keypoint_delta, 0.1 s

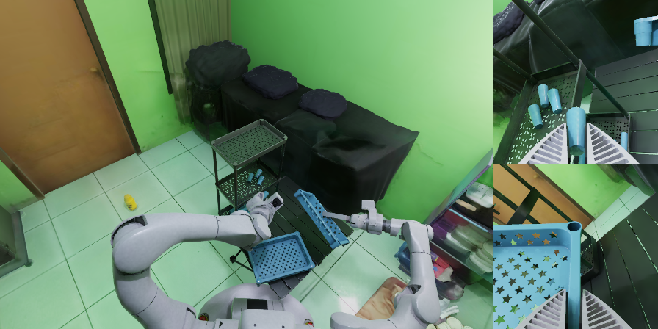R 400 1007 659, -84 33 43, 51 75 42, 13. L 90 856 638, 15 56 81, 65 57 -51, 17. Camera 1187, 2 72 70, 100 -2 0

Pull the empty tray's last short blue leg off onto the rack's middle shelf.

R504495514513525506502502496 L495501508476496506492510491
